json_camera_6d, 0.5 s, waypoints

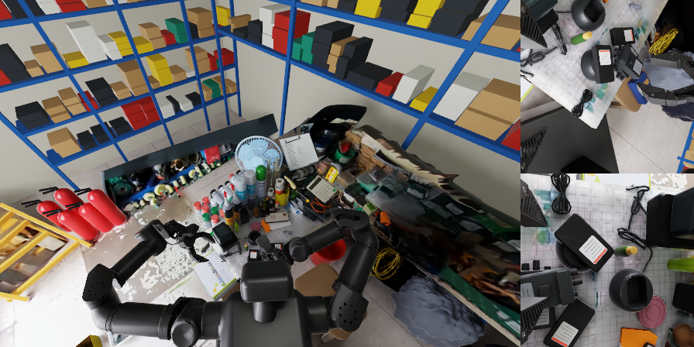R 30 454 1114, -24 40 89, 78 -47 42, 80. L -248 397 1081, 66 59 47, -20 74 -65, 86. Camera 1255, 0 -66 -75
{"right": {"position": [0.030, 0.454, 1.114], "rotation": [-0.582, -0.789, 0.198, 0.778, -0.469, 0.419], "gripper": 0.080}, "left": {"position": [-0.248, 0.397, 1.081], "rotation": [0.727, -0.333, -0.600, -0.196, 0.737, -0.646], "gripper": 0.086}}

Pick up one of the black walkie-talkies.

{"right": {"position": [0.093, 0.451, 1.120], "rotation": [-0.680, -0.722, 0.130, 0.677, -0.550, 0.489], "gripper": 0.080}, "left": {"position": [-0.248, 0.397, 1.081], "rotation": [0.728, -0.332, -0.600, -0.197, 0.737, -0.646], "gripper": 0.084}}
